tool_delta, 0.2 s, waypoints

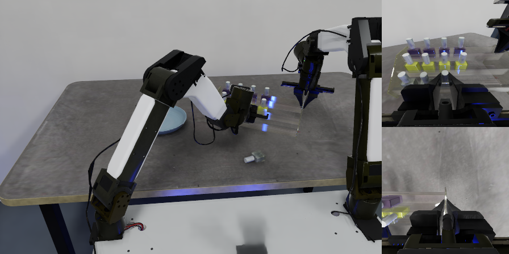R 390 502 932, 7 98 18, 92 0 -38, 4. L 192 517 923, 36 37 86, 92 1 -39, 15. Camera 581, 0 53 85, 100 1 0

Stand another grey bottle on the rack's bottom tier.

R500500500500500500496 L500500500500500500519
